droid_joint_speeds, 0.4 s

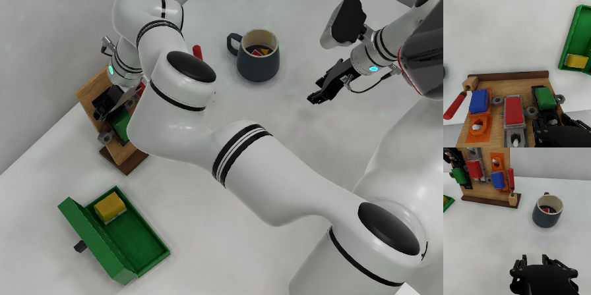R joints 31 77 20 123 11 -64 -96, 285 -176 96, 43 14 -89, 24 -97 -3, 35. L joints -94 -95 -5 -36 79 -52 136, 524 134 149, 41 6 -91, 2 100 8, 45. Camera -31 463 1079, 33 -37 -87, -75 -66 0

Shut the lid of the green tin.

[0.00, 0.00, 0.00, 0.00, 0.00, 0.00, 0.00, 0.41, -0.13, 0.42, 0.04, -0.67, 0.04, -0.06, -0.34, 0.07]
